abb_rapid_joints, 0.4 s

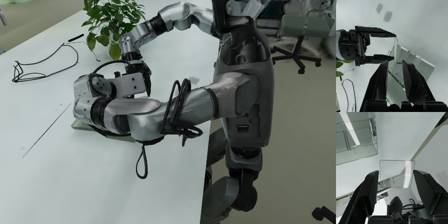R joints -111 -41 109 31 -101 -12 -71, 278 -8 142, -37 59 -72, -92 -13 37, 49. L joints -95 59 -90 34 -44 -64 -70, 282 55 183, -17 -76 -63, -40 64 -66, 20. Camera 48 526 563, 19 -73 -65, -97 -25 0
T_ROB_R: MoveAbsJ [-110.9,-40.9,108.9,30.9,-100.7,-11.8,-71.2], vmax, fine, tool0;
T_ROB_R: g_MoveTo 49.1;
T_ROB_L: MoveAbsJ [-95.2,59.3,-89.7,34.2,-44.4,-64.1,-70.4], vmax, fine, tool0;
T_ROB_L: g_MoveTo 19.9;

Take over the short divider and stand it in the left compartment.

T_ROB_R: MoveAbsJ [-109.4,-38.7,109.2,35.7,-98.5,-6.1,-75.0], vmax, fine, tool0;
T_ROB_R: g_MoveTo 38.2;
T_ROB_L: g_MoveTo 20.1;
